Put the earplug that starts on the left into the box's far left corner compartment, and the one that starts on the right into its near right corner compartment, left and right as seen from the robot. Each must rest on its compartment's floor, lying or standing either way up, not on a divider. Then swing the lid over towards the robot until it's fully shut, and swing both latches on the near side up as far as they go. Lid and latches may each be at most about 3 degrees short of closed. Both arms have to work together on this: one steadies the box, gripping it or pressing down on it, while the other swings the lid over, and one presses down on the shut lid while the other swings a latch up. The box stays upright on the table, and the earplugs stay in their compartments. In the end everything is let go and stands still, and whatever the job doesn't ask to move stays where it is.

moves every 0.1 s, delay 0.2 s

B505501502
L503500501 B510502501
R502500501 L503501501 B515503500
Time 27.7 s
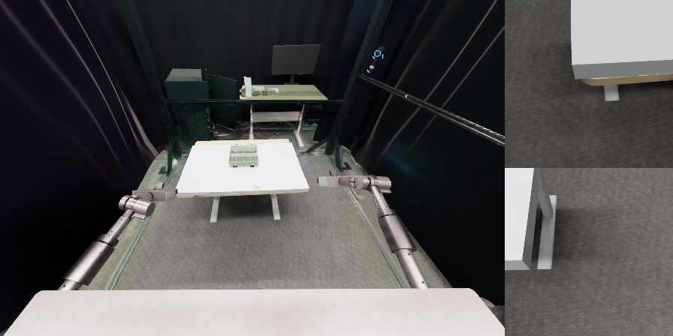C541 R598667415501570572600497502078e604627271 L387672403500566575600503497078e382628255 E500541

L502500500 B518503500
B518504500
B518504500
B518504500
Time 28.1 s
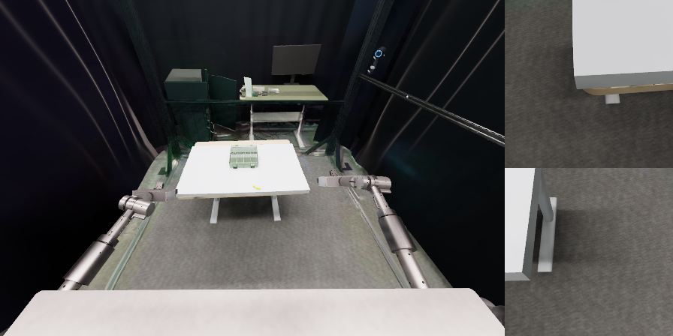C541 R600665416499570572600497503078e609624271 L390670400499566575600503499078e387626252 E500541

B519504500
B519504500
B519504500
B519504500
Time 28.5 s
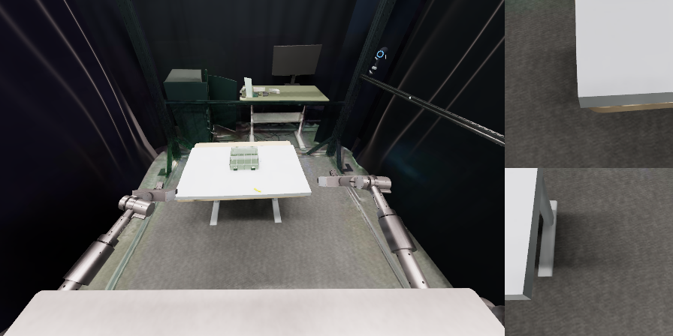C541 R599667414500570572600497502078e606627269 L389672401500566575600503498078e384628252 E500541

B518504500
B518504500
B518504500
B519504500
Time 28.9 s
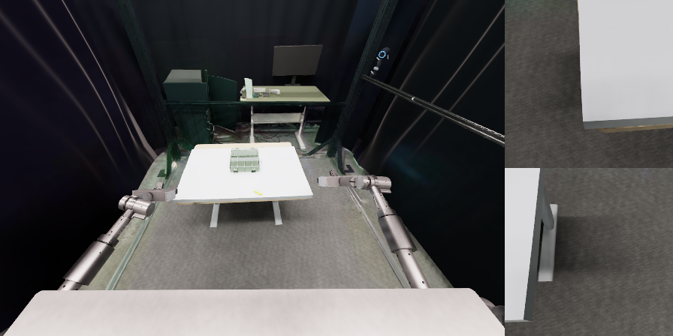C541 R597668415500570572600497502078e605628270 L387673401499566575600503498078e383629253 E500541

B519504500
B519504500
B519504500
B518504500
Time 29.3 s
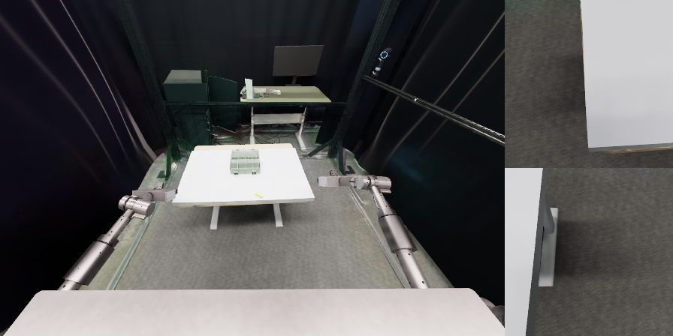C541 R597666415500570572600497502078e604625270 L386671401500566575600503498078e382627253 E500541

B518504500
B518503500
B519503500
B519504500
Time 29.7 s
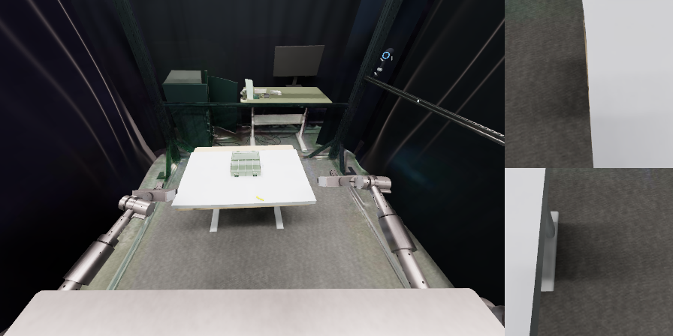C541 R600668416500570572600497503078e608627271 L390673401499566575600503498078e386629253 E500541

B519504500
B519504500
B518504500
B518504500
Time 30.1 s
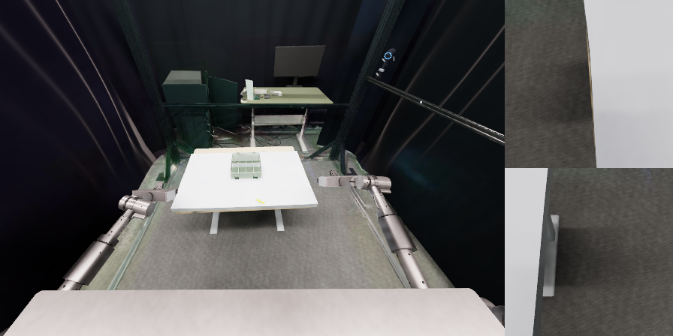C541 R597667416500570572600497502078e605627271 L387672402499566575600503498078e383628254 E500541

B518504500
B519504500
B519504500
B519504500
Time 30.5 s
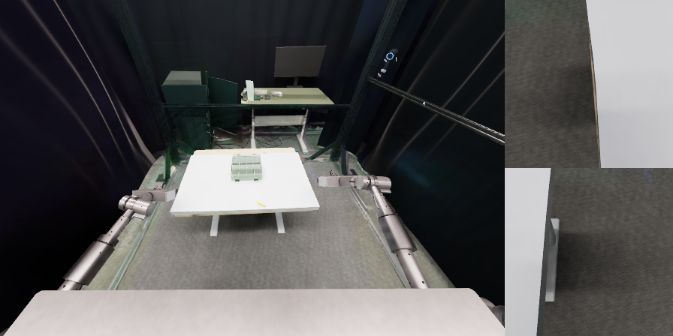C541 R597671413500570572600497503078e605630268 L387676398499566575600503498078e383632250 E500541

B519504500
B518504500
B518504500
B518504500
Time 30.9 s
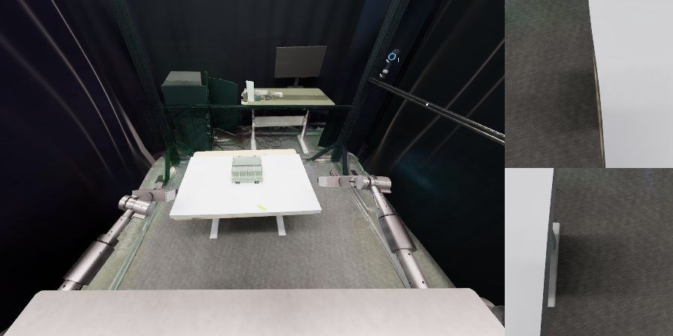C541 R602669415499570572600497504078e612628270 L392674398499566575600503499078e389630250 E500541

B519504500
B519504500
B519504500
B519504500
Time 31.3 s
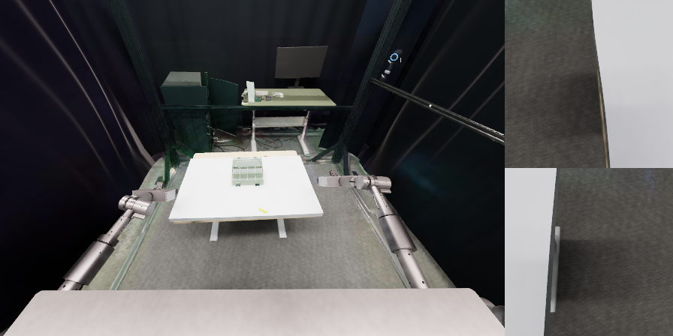C541 R597666416501570572600497502078e603625271 L386671403500566575600503497078e381627255 E500541

B518504500
B518504500
B518504500
B519504500
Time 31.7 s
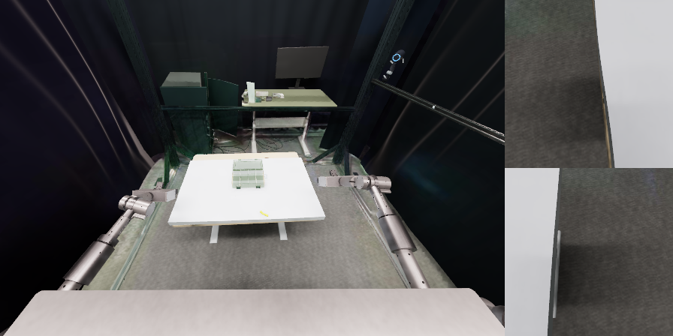C541 R598668414500570572600497502078e605628269 L387673401500566575600503498078e382629253 E500541

B519503500
B519504500
B519504500
B518504500
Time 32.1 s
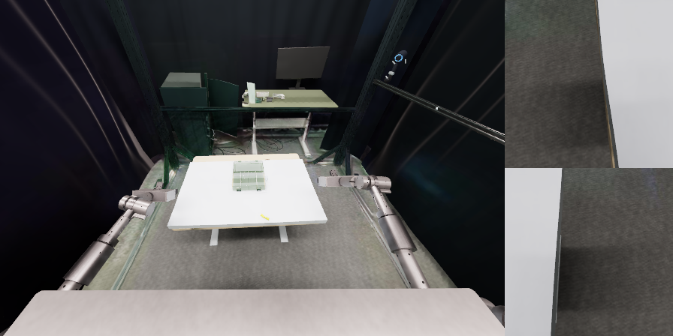C542 R598668416500570572600497503078e606628271 L388673401499566575600503499078e384629253 E500541

B518504500
B518504500
B519504500
B519504500
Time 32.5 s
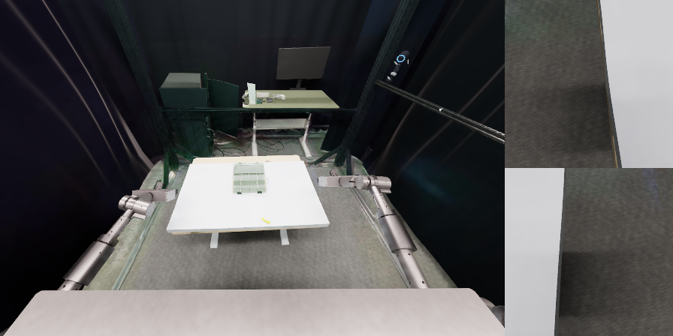C542 R601667413500570572600497502078e608626268 L391672400500566575600503498078e386628252 E500541

B519504500
B519504500
B519504500
B518504500
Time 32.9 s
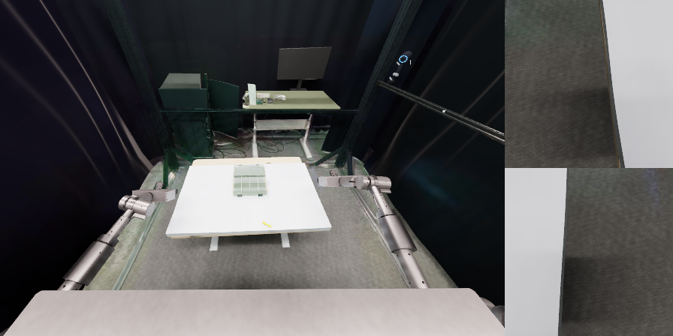C541 R597664417501570572600497502078e604624272 L387669405500566575600503497078e381625257 E500541

B518504500
B518504500
B519503500
B519503500
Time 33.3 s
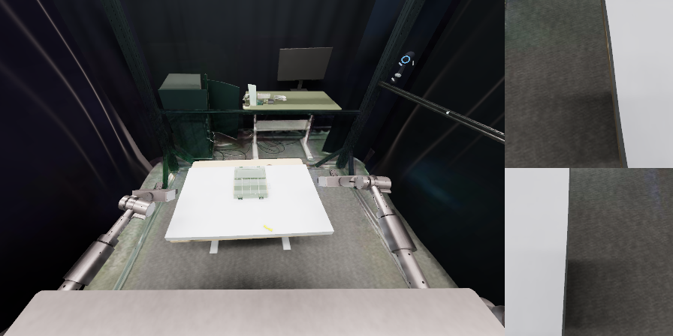C541 R606667419500570572600497503078e614626274 L396672403499566575600503499078e392627255 E500541

B519504500
B519504500
B518504500
B518504500
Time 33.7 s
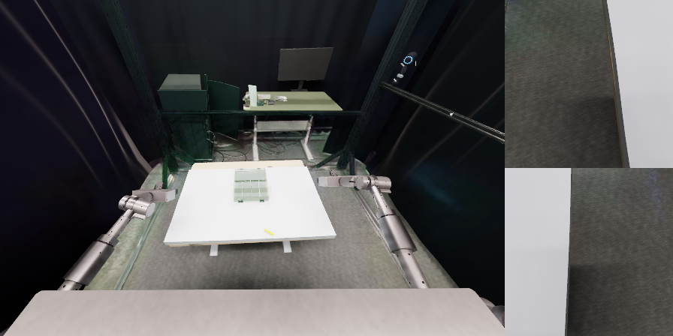C541 R598671414500570572600497502078e605631269 L388676401500566575600503498078e383632253 E500541

B518504500
B519504500
B519504500
B519504500
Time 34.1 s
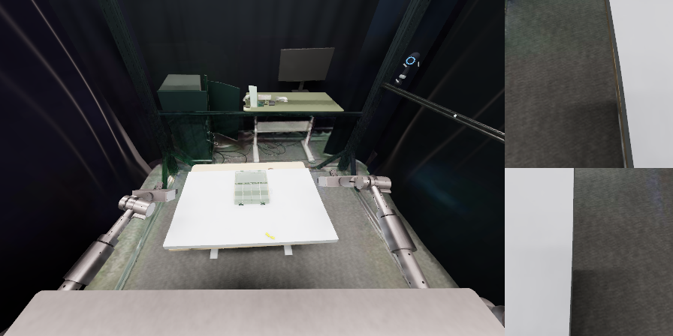C542 R602669416499570572600497503078e611628271 L392674400499566575600503499078e389630252 E500541

B519504500
B519504500
B518504500
B518504500
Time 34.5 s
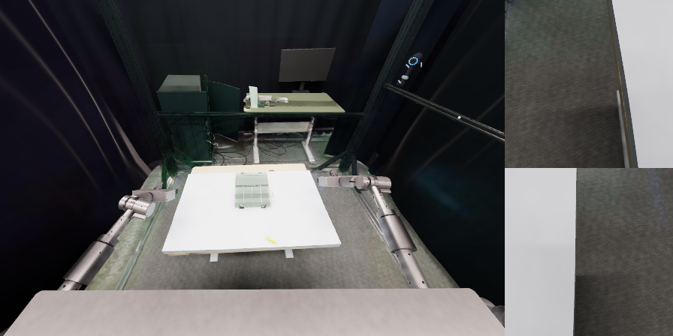C542 R597667415500570572600497503078e605626270 L387671400499566575600503499078e383627252 E500541

B518504500
B519504500
B519504500
B519504500
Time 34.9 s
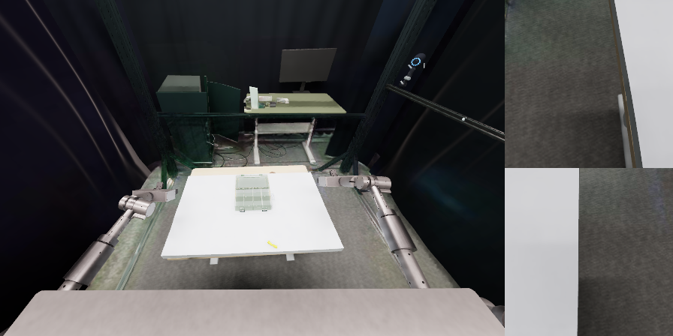C541 R600665418500570572600497503078e609625273 L390670403499566575600503499078e387626254 E500541

B519504500
B518504500
B518504500
B518504500
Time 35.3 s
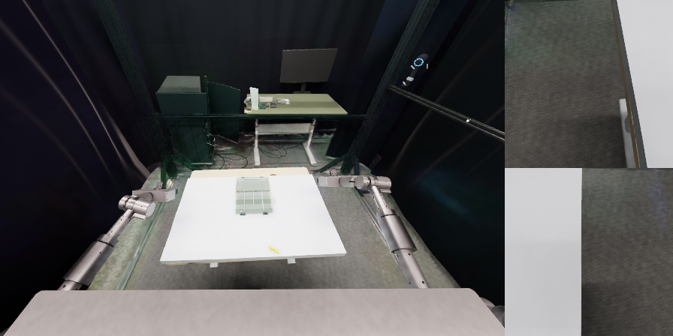C541 R600666416500570572600497502078e607625271 L389671402500566575600503498078e385627254 E500541

B519504500
B519503500
B519503500
B519504500
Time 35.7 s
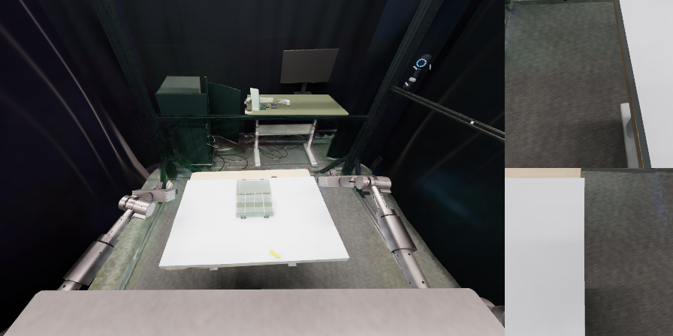C541 R601663419500570572600497502078e608623274 L390668405500566575600503498078e386624257 E500541

B519504500
B518504500
B518504500
B518504500
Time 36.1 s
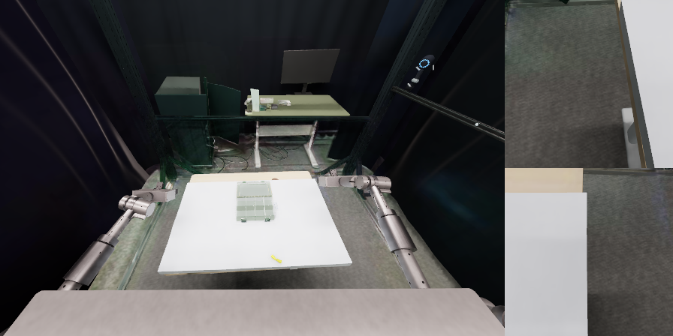C542 R604670416500570572600497502078e612629271 L394675402499566575600503498078e389631254 E500541

B518504500
B519504500
B519504500
B519504500
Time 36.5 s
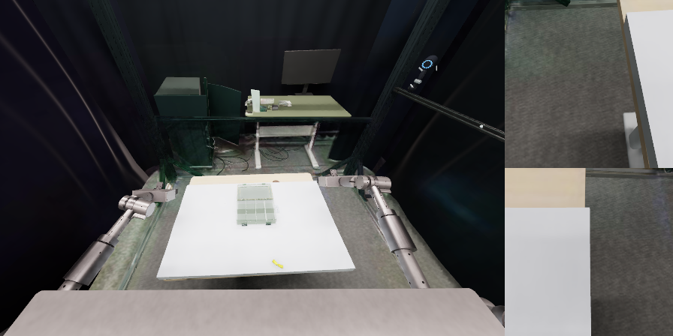C542 R597667411499570572600497503078e606626266 L387672395499566575600503499078e384627247 E500541

B519504500
B519504500
B518504500
B518504500
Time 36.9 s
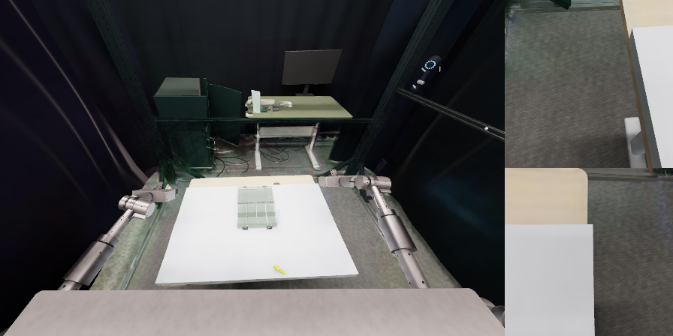C541 R601666416500570572600497503078e610625271 L391671401499566575600503499078e388626252 E500541

B518504500
B519504500
B519504500
B519504500
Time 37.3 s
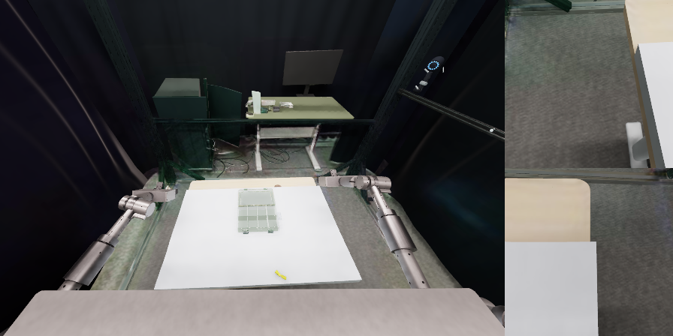C541 R604669416501570572600497501078e611628271 L394674404500566575600503497078e388630256 E500541

B519504500
B518504500
B518504500
B518504500
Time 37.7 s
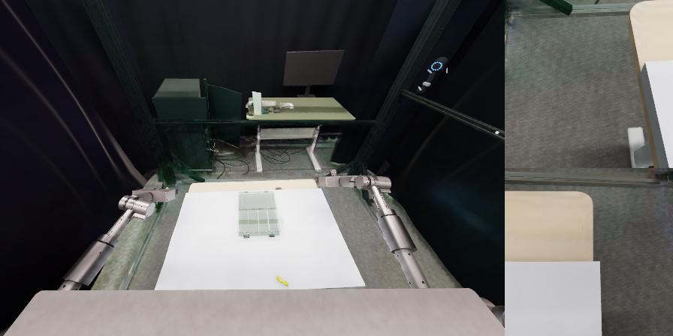C541 R596665417500570572600497503078e604624272 L386670402499566575600503499078e382626254 E500541

B519504500
B519504500
B519504500
B514503500
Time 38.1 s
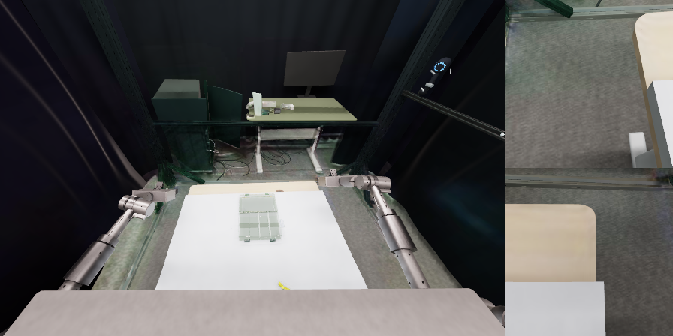C541 R600666417500570572600497503078e608625272 L390671403499566575600503498078e386627254 E500541

B509502500
hold
hold
hold
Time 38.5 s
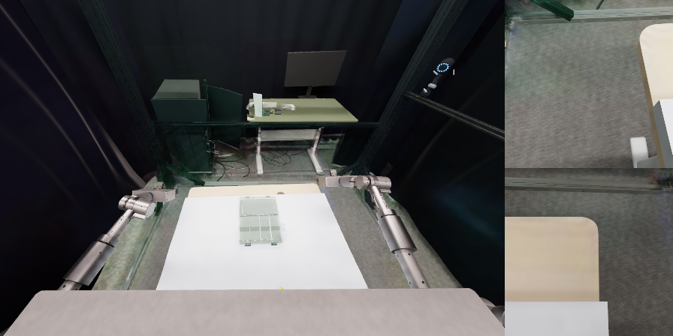C541 R595672417500570572600497503078e603631272 L385677403499566575600503498078e381632254 E500541

hold
R496500495500497500500 L511500492500506501500
R492500490500494500500 L522499484499513502500
R488499484499490500500 L537500472498521502495
R484499479499486500500 L547498464498528503495
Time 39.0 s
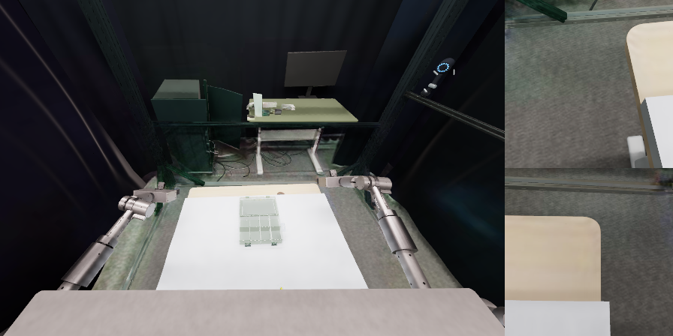C541 R594672416498570572600497505078e604631271 L389676401504566575600504492078e378632253 E500541

R484499477499486500494 L550499460497530503494
R485499476499486500494 L549499459497529503495
R483499477499486500494 L549498460498529504494
R483499477499486500500 L550498460498530504500
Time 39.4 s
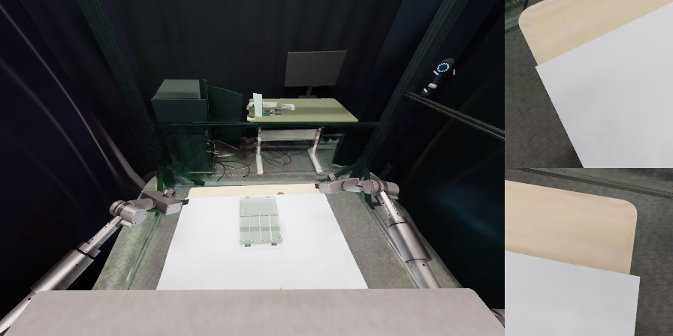C541 R587671408484571569597497525074e611631265 L409675387530569566588507453071e364627249 E500541

R483499477499485499495 L551498461498530503495
R484499476499486499500 L550498461498529503500
R484499477499486500495 L551496461498530504494
R483499477499486500500 L551496461498530504495
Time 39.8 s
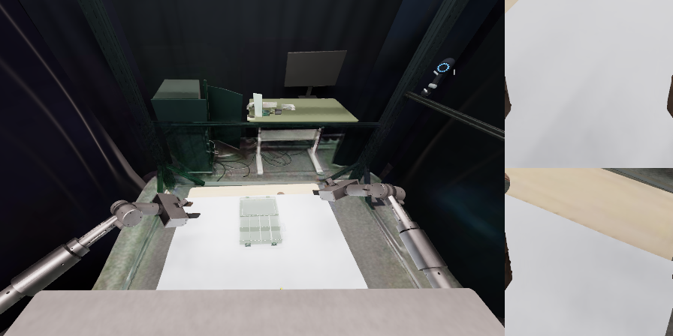C541 R580670398470572563589497545068e617631261 L431675369551573546559509420065e351621254 E500541

R484498477499486500500 L551496462498530503494
R483498476499485500500 L551496462498530503495
R483499477499485500494 L551496463498530504494
R483499477499486500494 L552495462498530504495
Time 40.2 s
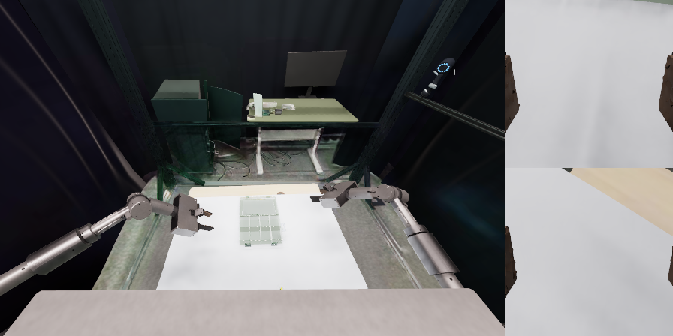C541 R573670388458572555577497563065e623629258 L452673353562577518518508402058e349618268 E500541

R484498477499486500495 L552495462498530503494
R483498477499486500500 L552495462498530503500
R483498477499486500495 L553496462498530503494
R483498477499485500500 L552498462499530503500
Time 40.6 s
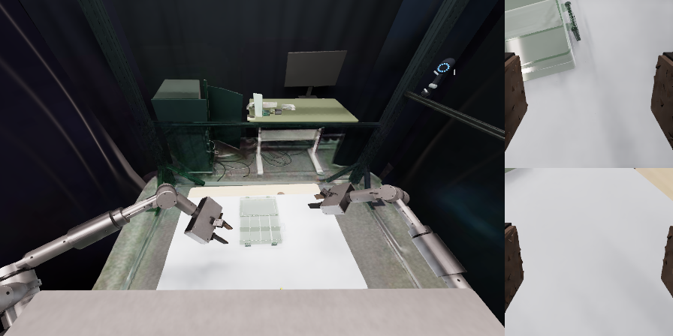C541 R566669378447573543562498578058e627628258 L473672336558580488474505404051e360617287 E500541

R484498477500485500495 L551503463502524506495
R483498477500486500500 L551507464505519509500
R483499477499486499495 L550514463510513512495
R483498477499486499500 L549519465514509514500
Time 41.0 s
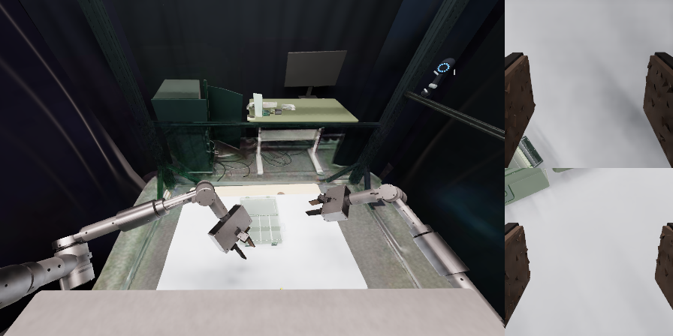C541 R559668367439574530544499590052e630627259 L494673321543584468439501421044e381615303 E500541

R483498477499485500500 L549522464514508515495
R483498477499485500500 L548522465515507515500
R487498483499489500495 L539517471512506511500
R490499487499492500495 L529512478508505508500
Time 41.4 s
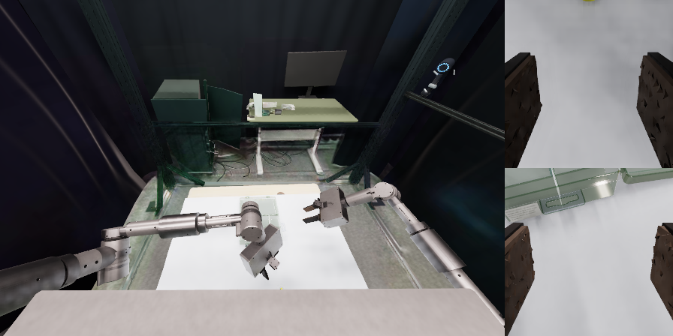C541 R551667357435574516523500597049e631626261 L514682306520596480430500429039e408613307 E500541

R495500494500496500500 L514506490504502504500
R499500499 L505501496
hold
hold
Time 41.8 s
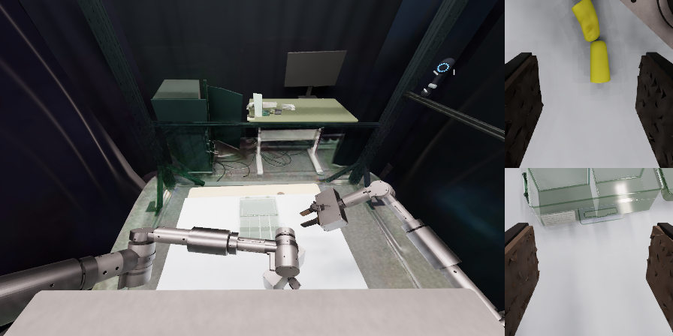C541 R548667353434574508513500599045e631626263 L524686298510599489426500433038e426610304 E500541

hold
R501502489500502498500 L498511499504497504495
R502503479499503497500 L495521498508494508495
R502505474498504496500 L496522497507496507495
R503505474499504496500 L497520497505497505500
